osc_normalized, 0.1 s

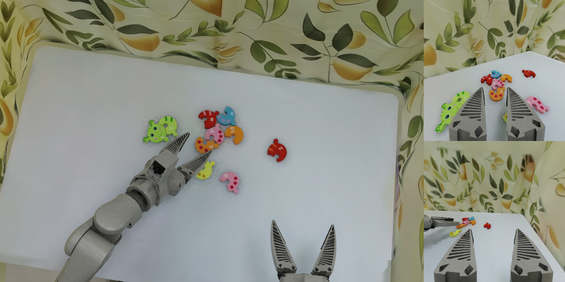R 352 -251 165, 93 2 -38, 3 -100 1, 119. L 543 11 55, 71 -45 -54, -53 -85 0, 65. Camera 227 -64 1247, 27 3 -96, 11 -99 0

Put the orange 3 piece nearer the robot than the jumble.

[0.000, 0.000, 0.000, 0.000, 0.000, 0.000, -0.98, 0.005, -0.001, 0.001, 0.003, 0.001, -0.003, -0.07]
